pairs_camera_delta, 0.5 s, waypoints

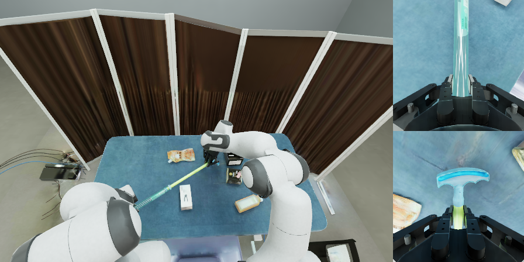R 69 209 1187, -29 78 56, 58 61 -54, 16. L -328 410 977, 23 51 83, 59 60 -53, 26. Camera 1081, 3 -67 -74

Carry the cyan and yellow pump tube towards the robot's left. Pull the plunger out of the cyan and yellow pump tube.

R: position x=-1 y=+13 z=+29 rotation rx=+1.2 ry=+0.5 rz=-0.6 grip=-16 | L: position x=-5 y=+21 z=+29 rotation rx=-0.2 ry=-0.5 rz=+1.4 grip=-26
